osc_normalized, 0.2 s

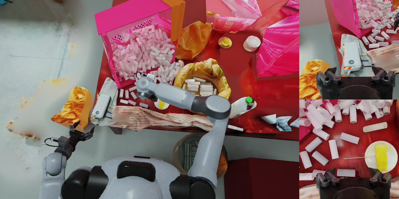R 498 14 76, 13 -3 -99, -19 -98 0, 85. L 293 341 145, 78 -20 -60, -26 -97 -2, 90. Camera 59 -27 1273, 34 2 -94, 8 -100 1

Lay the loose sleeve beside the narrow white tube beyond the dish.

[-0.056, 0.064, -0.009, 0.000, 0.001, -0.030, -0.91, 0.000, 0.000, 0.000, 0.000, 0.000, 0.000, -1.00]
